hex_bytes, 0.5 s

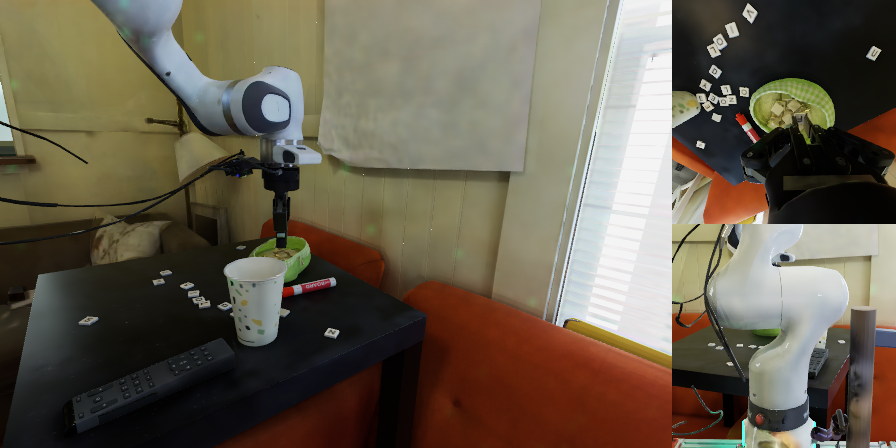R -111 232 707, 0 100 -2, -8 2 100, 17. Camera 301, 1 26 97, 100 -4 0

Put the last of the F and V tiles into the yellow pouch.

8007FB76280C7F680CA19
